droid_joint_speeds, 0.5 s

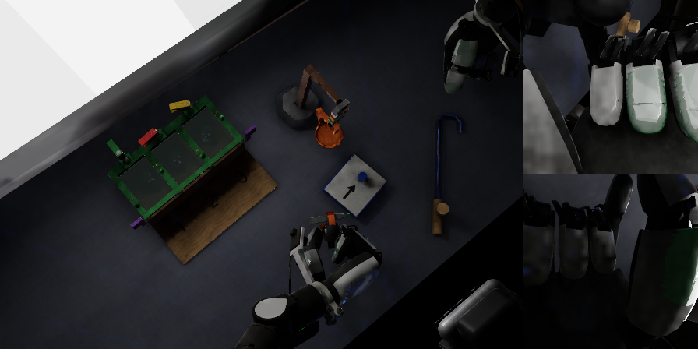R joints -51 -70 131 60 -73 -45, 382 -367 89, -15 94 -30, -12 28 95, 11, tips 30 92 68, 32 55 71, 19 75 5, 35 73 -7, 50 72 -24. L joints 45 -69 50 78 -30 90, 316 -21 64, 42 -26 -87, -50 -86 1, 30, tips 38 -106 66, 38 -50 69, 19 -76 8, 34 -74 -5, 46 -74 -24. Camera 274 178 1218, 17 -14 -97, -62 -78 0

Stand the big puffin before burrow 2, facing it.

[0.00, 0.00, 0.00, 0.00, 0.00, 0.00, 0.83, 0.000, 0.000, 0.000, 0.000, 0.000, 0.000, 0.000, 0.000, 0.000, 0.000, 0.000, 0.000, 0.000, 0.000, 0.000, -0.06, 0.10, 0.15, -0.24, 0.01, -0.01, 1.00, 0.000, 0.000, 0.000, 0.000, 0.000, 0.000, 0.000, 0.000, 0.000, 0.000, 0.000, 0.000, 0.000, 0.000, 0.000]
